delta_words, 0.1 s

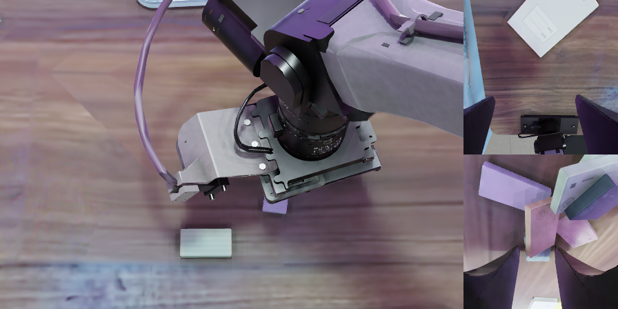R 108 694 251, 2 100 0, -30 1 95, 38. L -385 401 277, -1 89 45, 100 0 3, 87. Camera 708, 1 94 34, 100 -1 0

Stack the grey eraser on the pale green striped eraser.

R left 1 up 3 away 1 tipleft 1 close 22 L right 0
